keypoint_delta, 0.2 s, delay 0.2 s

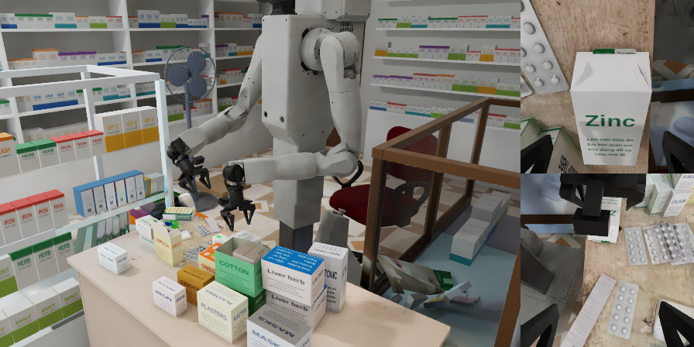R -246 638 1559, 58 64 -50, -66 0 -75, 81. L -79 734 1419, 12 98 -16, 75 2 67, 85. Base. Head 0 66. Camera 813, 0 34 94, 100 0 0

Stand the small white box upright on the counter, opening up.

R500500500503500503497501497 L500517507515497493507498489
